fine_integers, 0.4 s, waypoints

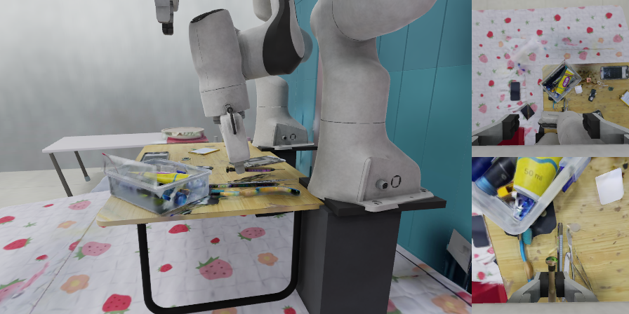R 200 188 51, -20 0 -98, -8 -100 1, 8. L 325 250 302, 0 -1 -100, 0 -100 1, 78. Camera 297 720 198, -16 -96 -23, -99 17 0
20013,18821,5091,31178,-1255,-3091,785,32519,25027,30195,31273,11,-26,7800

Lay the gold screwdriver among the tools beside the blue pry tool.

20448,19892,3457,31296,-1456,-3160,169,32516,25026,30192,31272,11,-27,7800
